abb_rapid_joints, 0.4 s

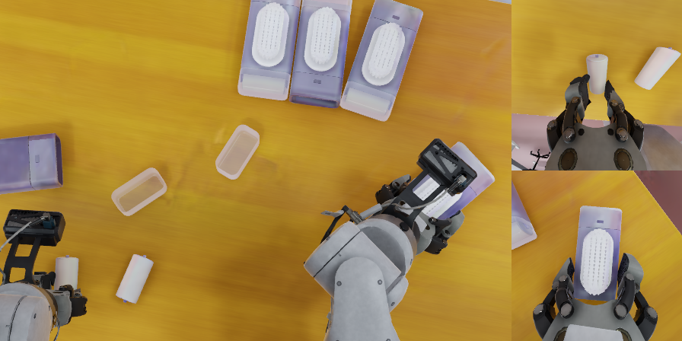R joints -82 -101 75 -92 -109 48 51, 455 -190 32, 59 -41 -69, -54 -84 3, 82. L joints 110 -44 -74 -131 53 47 -68, 216 276 26, 21 4 -98, 17 -98 0, 25. Camera 215 5 996, 23 5 -97, 22 -98 0
T_ROB_R: MoveAbsJ [-82.2,-101.3,74.7,-92.4,-109.0,48.0,51.4], vmax, fine, tool0;
T_ROB_R: g_MoveTo 81.8;
T_ROB_L: MoveAbsJ [110.3,-43.8,-74.4,-131.1,53.1,46.6,-68.1], vmax, fine, tool0;
T_ROB_L: g_MoveTo 25.4;

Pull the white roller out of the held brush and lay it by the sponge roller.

T_ROB_R: MoveAbsJ [-82.4,-101.4,74.8,-92.4,-109.0,48.0,51.2], vmax, fine, tool0;
T_ROB_R: g_MoveTo 103.7;
T_ROB_L: MoveAbsJ [110.7,-43.8,-74.6,-131.2,53.1,46.6,-68.0], vmax, fine, tool0;
T_ROB_L: g_MoveTo 44.3;
